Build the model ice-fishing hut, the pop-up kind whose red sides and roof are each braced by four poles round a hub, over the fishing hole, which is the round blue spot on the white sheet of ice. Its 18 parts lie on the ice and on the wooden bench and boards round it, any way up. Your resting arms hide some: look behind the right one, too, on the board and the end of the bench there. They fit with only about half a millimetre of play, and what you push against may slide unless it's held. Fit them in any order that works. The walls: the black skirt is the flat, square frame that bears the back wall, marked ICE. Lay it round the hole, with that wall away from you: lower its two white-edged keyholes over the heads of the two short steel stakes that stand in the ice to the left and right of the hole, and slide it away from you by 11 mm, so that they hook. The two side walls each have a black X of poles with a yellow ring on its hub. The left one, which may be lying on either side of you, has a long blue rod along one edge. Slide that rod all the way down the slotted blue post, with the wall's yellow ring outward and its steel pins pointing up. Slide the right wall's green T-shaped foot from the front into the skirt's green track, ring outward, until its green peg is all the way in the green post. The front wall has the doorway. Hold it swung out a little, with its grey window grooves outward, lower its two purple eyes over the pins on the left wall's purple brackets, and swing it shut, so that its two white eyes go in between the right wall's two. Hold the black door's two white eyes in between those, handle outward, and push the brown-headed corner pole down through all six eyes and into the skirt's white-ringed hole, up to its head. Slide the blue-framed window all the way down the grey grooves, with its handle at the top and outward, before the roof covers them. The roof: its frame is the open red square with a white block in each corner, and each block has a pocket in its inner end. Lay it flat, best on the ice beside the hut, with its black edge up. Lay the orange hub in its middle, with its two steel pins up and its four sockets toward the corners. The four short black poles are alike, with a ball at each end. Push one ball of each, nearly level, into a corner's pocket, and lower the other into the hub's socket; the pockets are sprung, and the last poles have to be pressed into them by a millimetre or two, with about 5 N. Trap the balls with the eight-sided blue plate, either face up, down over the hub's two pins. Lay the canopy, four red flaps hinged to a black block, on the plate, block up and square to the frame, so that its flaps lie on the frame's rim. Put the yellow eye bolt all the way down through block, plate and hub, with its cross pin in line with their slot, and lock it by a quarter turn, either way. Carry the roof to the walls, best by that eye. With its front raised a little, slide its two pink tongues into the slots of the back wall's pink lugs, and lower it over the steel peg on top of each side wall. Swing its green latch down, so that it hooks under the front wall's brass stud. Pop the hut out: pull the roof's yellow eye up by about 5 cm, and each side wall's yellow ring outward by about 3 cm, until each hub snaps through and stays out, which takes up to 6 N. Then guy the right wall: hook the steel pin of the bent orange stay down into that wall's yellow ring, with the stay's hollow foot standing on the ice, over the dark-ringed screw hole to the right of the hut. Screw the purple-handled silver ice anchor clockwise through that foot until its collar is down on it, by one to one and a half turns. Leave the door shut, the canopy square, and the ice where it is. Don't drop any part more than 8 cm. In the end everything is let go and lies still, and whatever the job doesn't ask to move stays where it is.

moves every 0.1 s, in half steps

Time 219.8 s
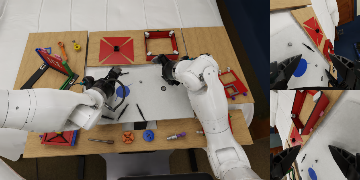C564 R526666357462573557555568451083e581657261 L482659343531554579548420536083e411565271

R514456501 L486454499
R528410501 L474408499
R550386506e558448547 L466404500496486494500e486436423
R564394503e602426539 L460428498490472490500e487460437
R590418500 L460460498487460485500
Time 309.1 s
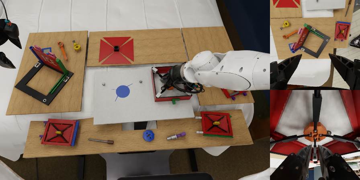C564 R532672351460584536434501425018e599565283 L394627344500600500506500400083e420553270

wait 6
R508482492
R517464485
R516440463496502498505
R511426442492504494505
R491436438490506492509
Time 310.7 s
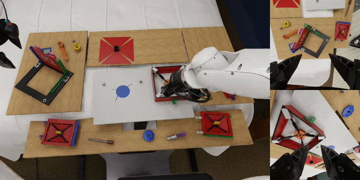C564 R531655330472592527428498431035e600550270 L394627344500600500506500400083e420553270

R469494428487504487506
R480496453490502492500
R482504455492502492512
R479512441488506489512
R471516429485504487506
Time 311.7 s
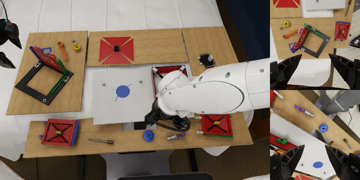C564 R521661301492599509421499439062e579541274 L394627344500600500506500400083e420553270

R486530459490502494500
R482540453490504492500
R482544449488502489500e437510529
R486534459490502494500
R491532478494502496500
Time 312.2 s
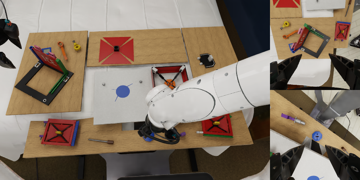C564 R518669292498600502419499441062e568543278 L394627344500600500506500400083e420553270

R493532486
R495530488
R496524490
R498520492498500498500
R500518492
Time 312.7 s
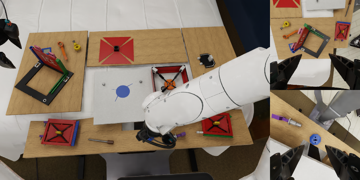C564 R516675289499600501419500441062e564546283 L394627344500600500506500400083e420553270

R498514494
R500514494498502498500
R498514496
R498514496
R500508498
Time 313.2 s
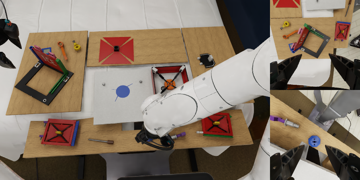C564 R516679288500600500419500442062e561549285 L394627344500600500506500400083e420553270

R500504498
hold
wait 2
R500520500
R500534500
R502532498
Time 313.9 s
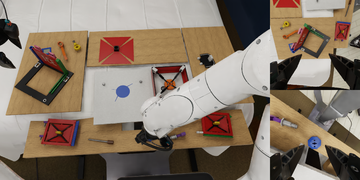C564 R516683288500600501419500442062e559551287 L394627344500600500506500400083e420553270

R500524498
R500522500
R500520498
R502518498
R500512500
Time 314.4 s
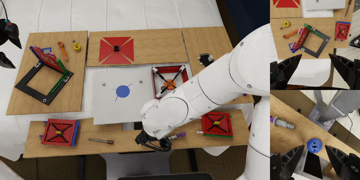C564 R516687288500600500419500442062e557555290 L394627344500600500506500400083e420553270

R500512500
R500512500
R502514498
R500512500
R500506500498500500460
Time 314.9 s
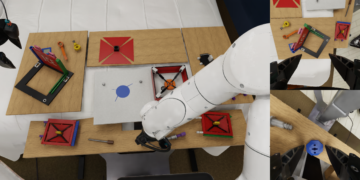C564 R516690288500600500419500442055e556557291 L394627344500600500506500400083e420553270

R500502500498500500460
R500500500500500500460
R500500500500500500460
R500500498500500500460
R502500498500500500460
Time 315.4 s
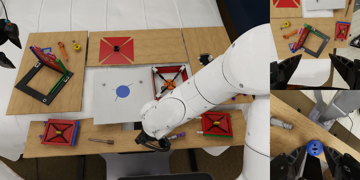C564 R516690288500600500418500442047e556557291 L394627344500600500506500400083e420553270

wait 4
R500474500
R500446500
R510420508500484500490
R525408515500468500490
R538416542504456502490
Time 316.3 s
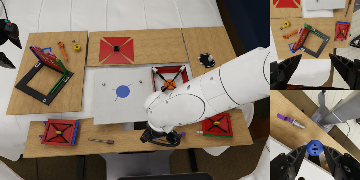C564 R520675289501600498430500429047e566547283 L394627344500600500506500400083e420553270

R545428560504448504490
R550442580502450502490
R547450596502452502490e569508483
R541462606502454502490e540512494
R543468612504458500490
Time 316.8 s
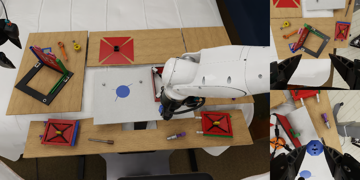C564 R532662310500600499471499404047e582546278 L394627344500600500506500400083e420553270

R539478614502462500490
R535484614500464500490
R533490616502468498490e462516532
R531496616502470498490
R524524585500478498490
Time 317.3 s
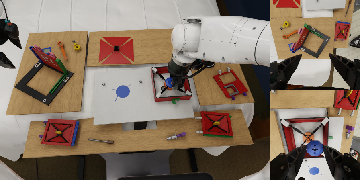C564 R540659338499600500503500400047e578551284 L394627344500600500506500400083e420553270

R515552555500488498490
R507542520
R502516506
hold
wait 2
R500510500
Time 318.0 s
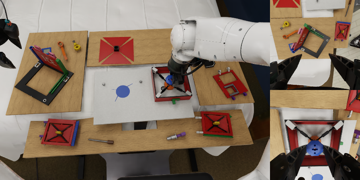C564 R541665343500600500507500400047e575556289 L394627344500600500506500400083e420553270

R500520500
R500524498
R502520498500500498490
R502516500
R502510500
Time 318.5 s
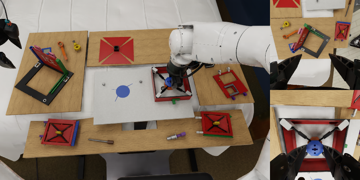C564 R541670343501600500507500400047e575558290 L394627344500600500506500400083e420553270

R502504500
hold
R502504500
R502508500
R502510500
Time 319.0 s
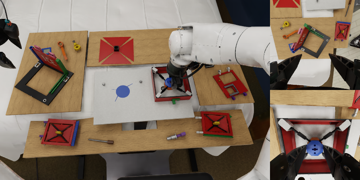C564 R541671343501600500507500400047e575559290 L394627344500600500506500400083e420553270

R500510500
R500508500
R500508498
R500506500
hold
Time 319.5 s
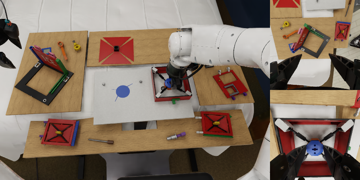C564 R541672343501600500507500400047e575560291 L394627344500600500506500400083e420553270

hold
hold
R500502498500500500514
R500502498500500500512
R500502498500500500510
hold
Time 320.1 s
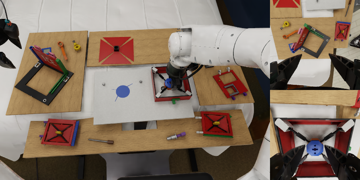C564 R541672343501600501507501400058e575560291 L394627344500600500506500400083e420553270

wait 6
R500488500 L541506522506522506493
R500476500 L584510542511544513493
R500446502 L610516547513556513488
R498426502 L606524545511556513492
R498446506 L604530543511554515488
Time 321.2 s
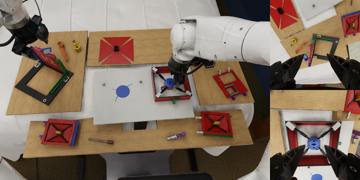C564 R542663343501600500507500400058e575555288 L415630355491599513466509407069e428547271

R496480504 L604530545511552515492
L602534543509552512488e529502519
L602538545511552513492e527508523
L604544545511552513488
L602544543509552512492
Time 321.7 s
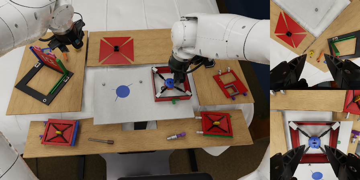C564 R542661343501600501507500400058e575554287 L441639368488595529426511434051e438548277

L598548543509550512488
L596548543511550513492
L596552541511550513494
L594554541511548513500
L592556544511546513500e536546538
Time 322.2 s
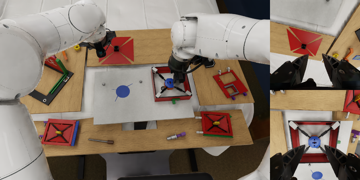C564 R541661343501600500507500400058e575554287 L465652380494590544403505475041e449555286

L590556544511546513500e536552538
L570566545508534508500
L546572546506522506500
L517544529504510502500
L502512510
